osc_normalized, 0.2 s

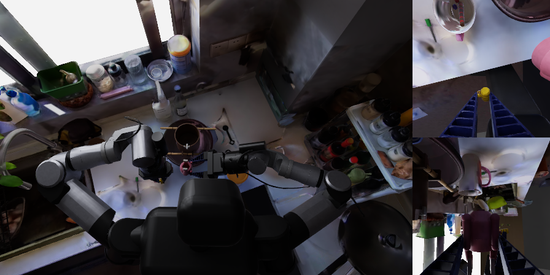R 271 38 234, 0 87 -49, -100 0 0, 49. L 215 158 250, -16 -7 -98, 13 -99 4, 19. Camera 31 -7 1263, 34 -1 -94, 0 -100 2

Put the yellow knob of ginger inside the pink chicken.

[0.000, 0.000, 0.000, 0.000, 0.000, 0.000, 0.58, 0.090, -0.161, 0.210, 0.014, -0.061, -0.058, 1.00]
